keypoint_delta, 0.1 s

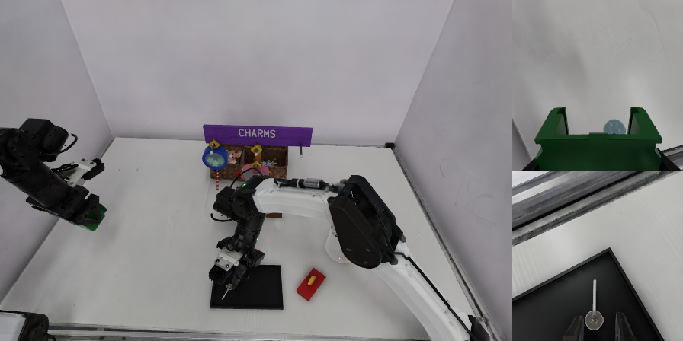R -48 665 343, -30 79 -53, -88 -1 48, 23. L -380 511 417, 8 97 24, 94 1 -35, 74. Camera 691, 1 67 75, 100 -2 0

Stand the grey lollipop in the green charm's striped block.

R501510497505500496498501501 L500500500495500502505500498
